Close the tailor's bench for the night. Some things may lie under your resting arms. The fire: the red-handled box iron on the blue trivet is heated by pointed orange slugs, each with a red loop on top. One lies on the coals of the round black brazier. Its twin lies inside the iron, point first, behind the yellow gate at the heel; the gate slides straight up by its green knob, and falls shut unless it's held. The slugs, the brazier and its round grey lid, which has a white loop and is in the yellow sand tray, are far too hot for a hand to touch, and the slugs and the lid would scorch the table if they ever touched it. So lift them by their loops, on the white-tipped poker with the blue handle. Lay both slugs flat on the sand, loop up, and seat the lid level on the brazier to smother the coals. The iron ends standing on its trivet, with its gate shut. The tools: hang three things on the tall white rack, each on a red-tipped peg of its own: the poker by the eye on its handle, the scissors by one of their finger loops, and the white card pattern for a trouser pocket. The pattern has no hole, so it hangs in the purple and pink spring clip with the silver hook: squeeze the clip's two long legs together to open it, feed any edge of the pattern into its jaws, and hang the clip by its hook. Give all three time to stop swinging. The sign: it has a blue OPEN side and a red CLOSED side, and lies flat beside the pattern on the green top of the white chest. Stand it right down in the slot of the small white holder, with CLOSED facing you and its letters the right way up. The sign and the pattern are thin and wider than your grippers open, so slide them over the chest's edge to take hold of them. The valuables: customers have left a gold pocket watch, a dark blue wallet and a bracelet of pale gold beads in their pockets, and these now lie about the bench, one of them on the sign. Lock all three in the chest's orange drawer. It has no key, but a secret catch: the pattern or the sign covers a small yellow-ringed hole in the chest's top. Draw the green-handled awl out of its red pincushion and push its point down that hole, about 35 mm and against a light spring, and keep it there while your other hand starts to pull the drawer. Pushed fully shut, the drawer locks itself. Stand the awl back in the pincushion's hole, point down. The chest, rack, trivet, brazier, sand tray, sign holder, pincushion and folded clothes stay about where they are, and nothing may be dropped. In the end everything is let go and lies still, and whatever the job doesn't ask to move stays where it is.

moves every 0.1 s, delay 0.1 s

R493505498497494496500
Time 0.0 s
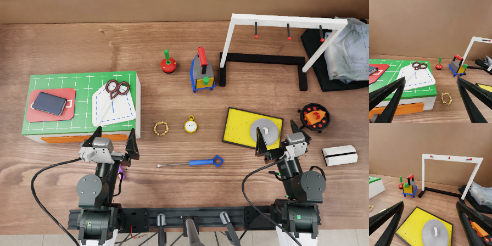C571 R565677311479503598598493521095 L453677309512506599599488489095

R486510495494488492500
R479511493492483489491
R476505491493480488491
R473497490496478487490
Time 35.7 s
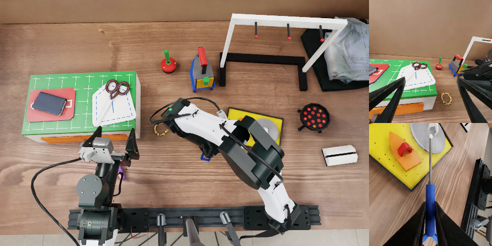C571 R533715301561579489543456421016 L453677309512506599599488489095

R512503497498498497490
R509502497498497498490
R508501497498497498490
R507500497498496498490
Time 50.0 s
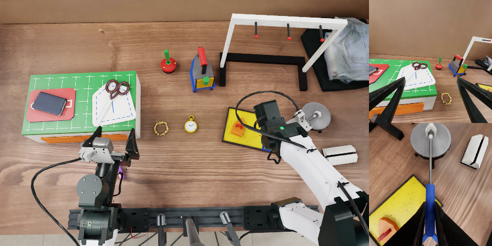C571 R581707309545585528553500415016 L453677309512506599599488489095

R500499500
hold
hold
R494497497 L512502509498507502494
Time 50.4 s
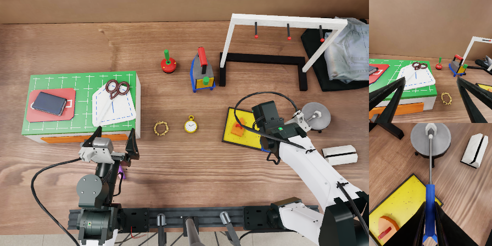C571 R580707309545585528553500415016 L453677309512506599599488489095

R487494494 L524503519497514505494
R488494496 L522510517494513505500
R488483502504500502490 L529512517493517507493
R486472504505498503490 L534500519497521508493
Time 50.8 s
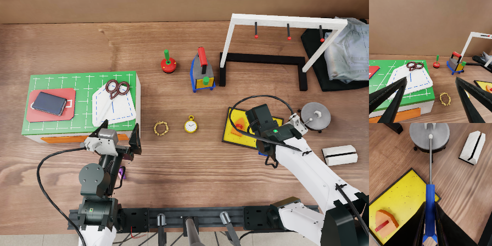C571 R578707306545585526554497416016 L457679314518510598598489483090

R487473509506498503490 L529500515497517507500
R479482515508492507490 L531499516497519507493
R473493514507486509490 L535494520500521507493
R477496511505487508490 L529493517500518506500
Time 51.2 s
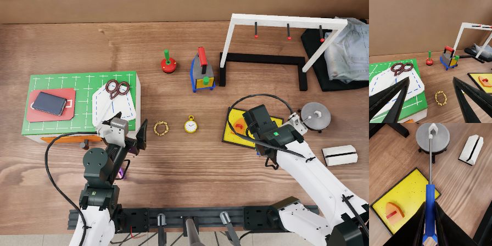C571 R574701306542585532558502418016 L465682320534518592594494467079

R475502506501484508490 L531496517499520506493
R472507505500481509490 L535495519500522507493
R475506504500483508490 L529491517502518506500
R473506503500481508490 L531494516501519506493
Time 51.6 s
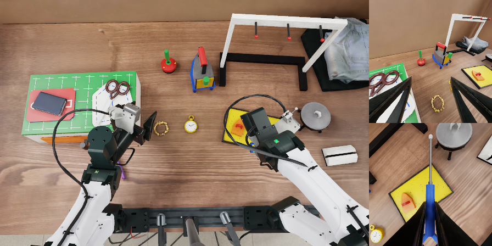C571 R567701309530586542568512427016 L473684327548526584587496451071

R469506505501479509490 L534493519501522506493
R474505504500482507490 L528494516501518505500
R472506502500480507490 L530496515501519506493
R468506504501478509490 L535497518499522506493
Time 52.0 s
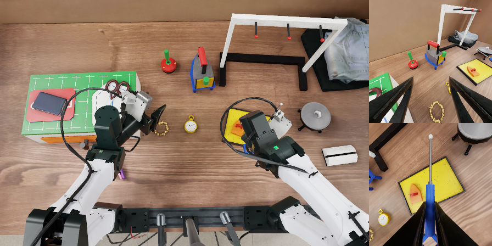C571 R560702310517586548577519439016 L481684333560532574578499438063

R473504503501482508490 L528495515501518505500
R471504502500480508490 L530494516502520505493
R467505503501478509490 L534496518500522506493
R472504502501481508490 L528496515501518504500
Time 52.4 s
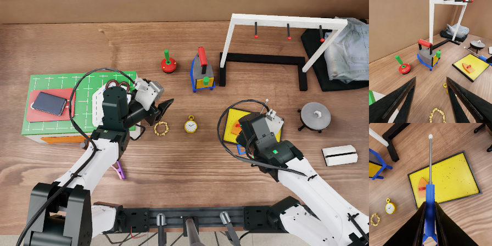C571 R553704312503585553584526452016 L489686339569539561567499425054

R471504501501479508490 L529494515503519504500
R468504503502478509490 L533496517501522505500
R473502503502481508490 L528496516502519504500
R472505501501480508490 L529495516503520503500
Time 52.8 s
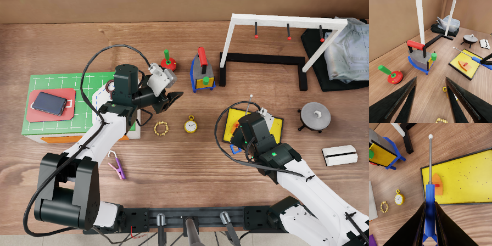C571 R546704314488583555588535467016 L497687346576546546553498415052

R469507502501478509490 L532496517501522504500
R474506501500481507490 L529496515502518502500
R475506498500481506490 L527501511505514500500
R476504500501482507490 L524506507504511500500
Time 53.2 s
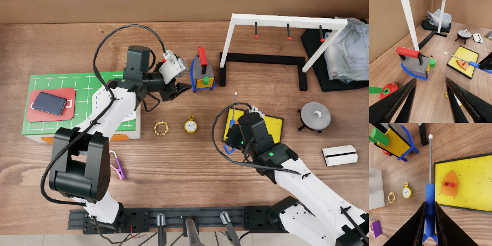C571 R539706315474580554589541482016 L505687352580551532539498408052

R476504501501483507490 L525510506501509500500
R479504499500484506490 L522510505500507500500
R485503499500488505490 L516505503501505499500
R485502500500488505490 L510501502501504499500
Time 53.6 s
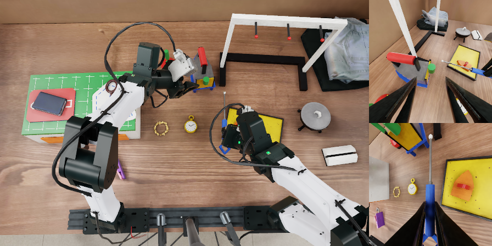C571 R534707315464577552589545494016 L511691354581552528533499405052

R485502501501488505490 L507499502501503499500
R485502501501488506490 L506498502501503499500
R485501501501489506490 L506499501501503499500
R486502500501489505490 L506499500501503499500
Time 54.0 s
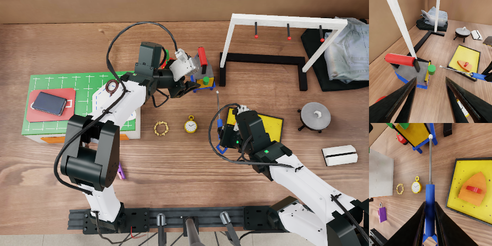C571 R531707316458575550587548501016 L511691354581552527532500405052

R486502500501489505490 L505500500501503499500
R488502500500490505490 L505499499500503499500
R490501499500491504490 L503499499
R493500500500493503490 L502499499
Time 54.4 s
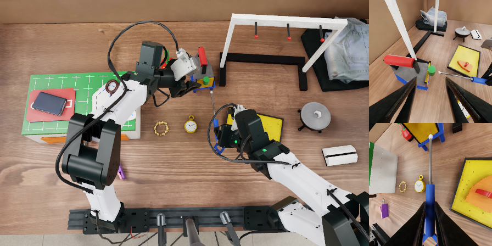C571 R528708316453574548586551507016 L512691354582552526531500405052

R494498501501494503490
R495498501501495503490
R495498502501496503490
R495499502501496503490
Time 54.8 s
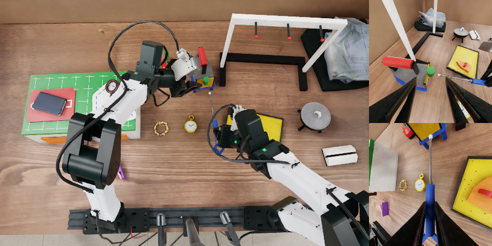C571 R527708316451574547586551509016 L513691354582551525529500404052

R496500500500496502490
R497500499500497502490
R498499500
hold
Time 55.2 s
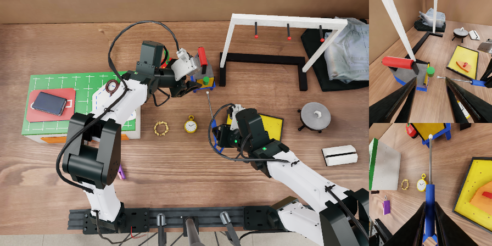C571 R526708316448572546584553512016 L513691354582551525529500404052

hold
hold
hold
L506507502
L511512504501500499500
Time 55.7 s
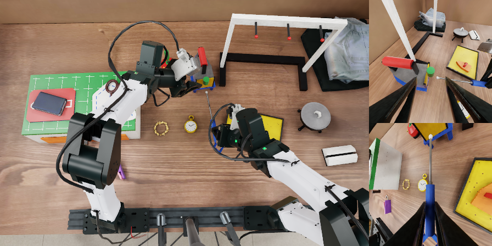C571 R526708316447572545584554512016 L513691354582551525529500404052

L512513504
L510513503499498500494
L508512504498497500494
L507512504498497501500
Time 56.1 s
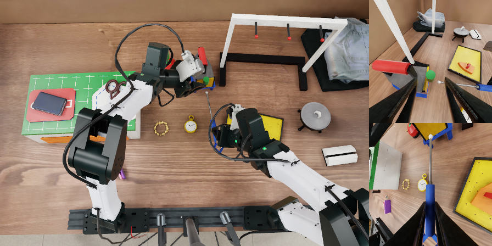C571 R526708316447572545584553512016 L517694355583549524527501404048

L505511504498497501500
L504507505499497501493
L505504506500498500493
L506504506
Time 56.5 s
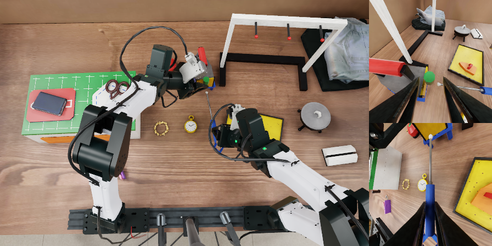C571 R526708316447572545584553512016 L519698355583550524528499404042

L507505505
L505504504
L503502504
L500501504
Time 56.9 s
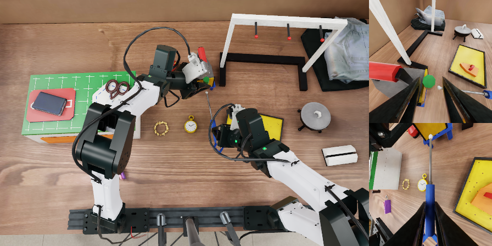C571 R526708316447572545584553512016 L521699356584550523527499404041

L500500504
L500500504
L499501504
L499501503
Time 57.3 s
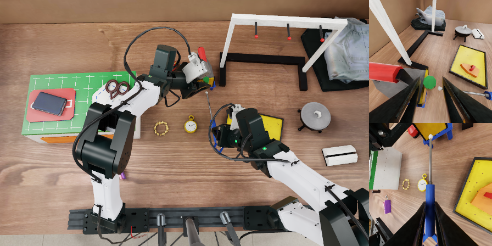C571 R526708316447572545584553512016 L521699356583550524528500404041

hold
hold
hold
hold
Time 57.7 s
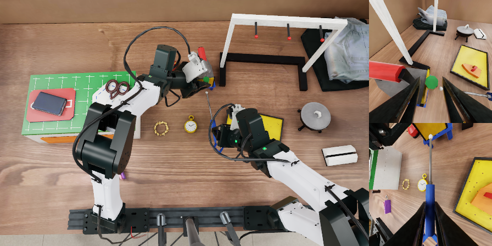C571 R526708316447572545584553512016 L521699357583550525529500404041

hold
L500500499501500500460
L500500499501500500460
L499501498499500501477
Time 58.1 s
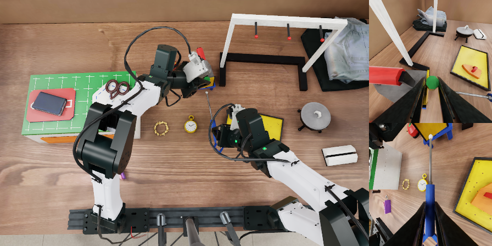C571 R526708316447572545584553512016 L522699357583549525529501404022

L496502500499499501481
L496502500499499501481
L497502499499500501481
L498502499
L499501498
hold
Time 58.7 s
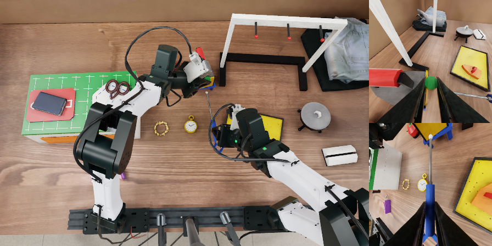C571 R526708316447572545584553512016 L522699357583549525528501404020

hold
R500500503
R499500507
R498499509
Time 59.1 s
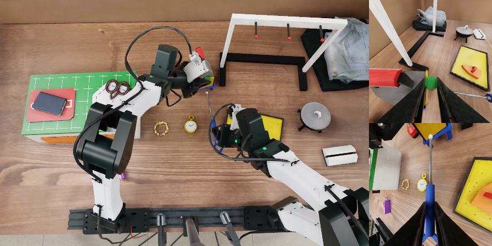C571 R526708316448572545584553512016 L522699357583550525528500404020

R496496512
R495492516
R494489519503499501490
R493486517504499501490 L499495500
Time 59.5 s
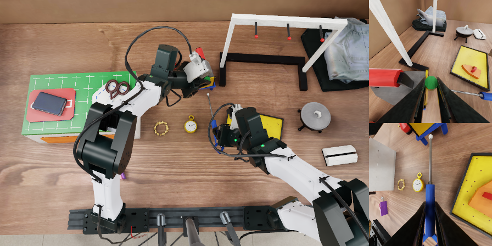C571 R527712317450575543585552509016 L522699357583550525528500404020

R493485513504498502490 L500489500
R494486510504498502490 L500483500
R494487509504498501490 L500477501
R494487509504498501490 L501477502502499498490
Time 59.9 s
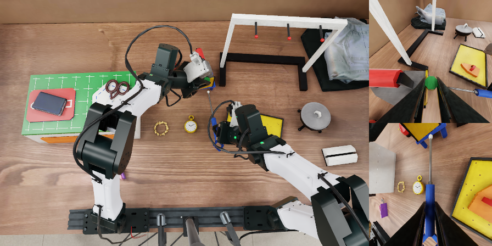C571 R527711319450575544585552508016 L522699356582552523527500404020

R493487509504498501490 L502473503502498497490
R495490506503498501490 L502472503502498497490
R496495502 L502471504502498497490
R498498500 L502474505502498496490
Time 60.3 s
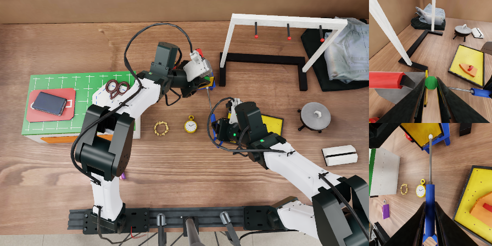C571 R526708321449573546584553511016 L521696356582552523527500404020

R498498500 L502475505502498496490
R498499499 L502475504501499497490
L502472504501499497490
L502470505502498496490
